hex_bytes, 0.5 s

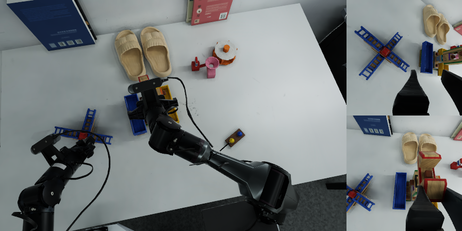R -68 680 259, -21 72 66, 96 0 30, 31. L -265 713 129, 11 74 66, 83 -44 36, 47. Camera 930, 0 96 29, 100 0 0

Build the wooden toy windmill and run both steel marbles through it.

803807804800800800D30800800800800800800868
